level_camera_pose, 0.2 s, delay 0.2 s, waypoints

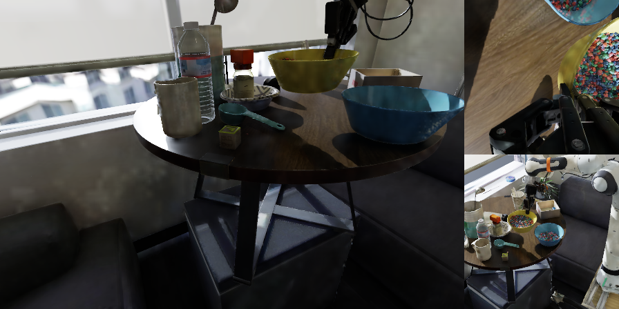R 220 52 556, -31 91 -28, -68 -42 -60, 5. Camera 177, -2 48 88, 100 4 0
R555513389469591472432458440005

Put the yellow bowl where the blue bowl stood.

R567522415465590474426456449000
